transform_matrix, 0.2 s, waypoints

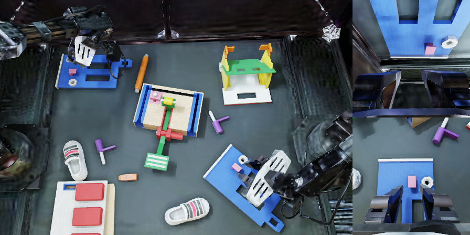R -72 -203 66, 33 36 -87, 72 -69 -1, 30. L 323 322 81, 5 68 -73, -100 6 -1, 28. Camera -231 -17 837, 39 0 -92, -3 -100 -1
right matrix: 0.608 0.722 0.331 -0.072 0.625 -0.692 0.361 -0.203 0.490 -0.012 -0.872 0.066; gripper: 0.030
left matrix: -0.038 -0.998 0.052 0.323 -0.733 0.063 0.677 0.322 -0.679 -0.013 -0.734 0.081; gripper: 0.028

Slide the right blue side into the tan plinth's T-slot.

right matrix: 0.607 0.721 0.335 -0.063 0.625 -0.693 0.359 -0.195 0.491 -0.008 -0.871 0.047; gripper: 0.028
left matrix: -0.046 -0.998 0.033 0.323 -0.711 0.056 0.701 0.326 -0.701 0.009 -0.713 0.076
